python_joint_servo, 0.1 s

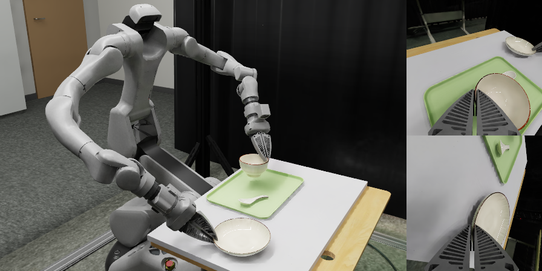R joints -68 -62 -14 -77 -41 43 21, 403 -330 26, 55 47 -69, 53 44 73, 5. L joints 74 70 11 -131 -77 46 10, 343 141 115, 54 -46 -71, -57 -82 9, 4. Base. Camera 984 -1214 750, -54 77 -34, 82 57 0
right.servo_j([-1.185, -1.089, -0.247, -1.349, -0.715, 0.750, 0.368])
right.gripper.move(0.005)
left.servo_j([1.290, 1.222, 0.196, -2.282, -1.351, 0.801, 0.173])
left.gripper.move(0.004)
base.move(0.000, 0.000, 0.000)

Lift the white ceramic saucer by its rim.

right.servo_j([-1.184, -1.089, -0.248, -1.349, -0.715, 0.749, 0.369])
right.gripper.move(0.000)
left.servo_j([1.628, 1.278, -0.106, -2.279, -1.270, 0.725, 0.039])
left.gripper.move(0.000)
